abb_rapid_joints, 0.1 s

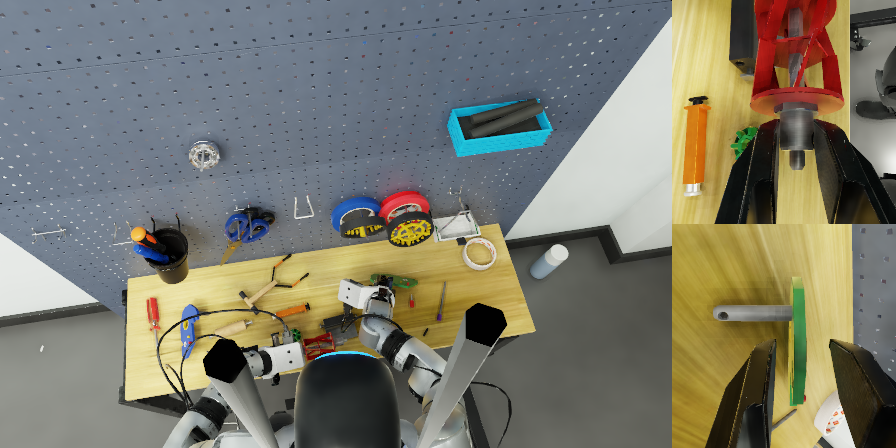R joints -48 -14 53 28 -24 58 15, 358 -114 61, 63 -16 -76, 74 -18 65, 30. L joints -8 45 -30 -2 7 2 -35, 210 83 63, 32 -63 -71, -95 -19 -26, 18. Camera 6 17 1128, 43 -3 -90, -4 -100 1
T_ROB_R: MoveAbsJ [-48.4,-13.7,53.0,28.2,-23.9,57.5,14.6], vmax, fine, tool0;
T_ROB_R: g_MoveTo 29.7;
T_ROB_L: MoveAbsJ [-8.3,45.1,-30.3,-2.3,7.1,2.1,-35.4], vmax, fine, tool0;
T_ROB_L: g_MoveTo 17.9;

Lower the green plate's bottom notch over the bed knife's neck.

T_ROB_R: MoveAbsJ [-48.9,-12.3,52.0,32.1,-23.2,55.2,13.3], vmax, fine, tool0;
T_ROB_R: g_MoveTo 29.5;
T_ROB_L: g_MoveTo 3.3;
